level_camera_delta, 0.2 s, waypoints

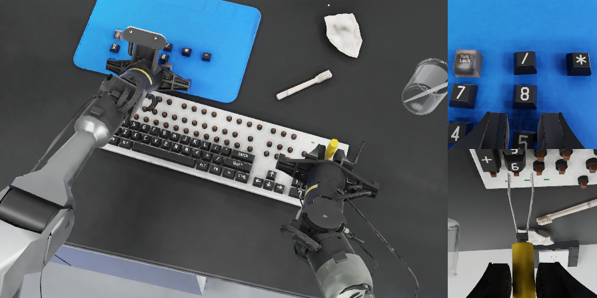R 177 874 331, 23 60 76, -96 0 29, 13. L -129 968 555, 18 71 68, 96 3 -29, 16. Camera 990, 0 93 36, 100 0 0

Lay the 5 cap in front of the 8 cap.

R500500499500500501487 L506488512513504499484
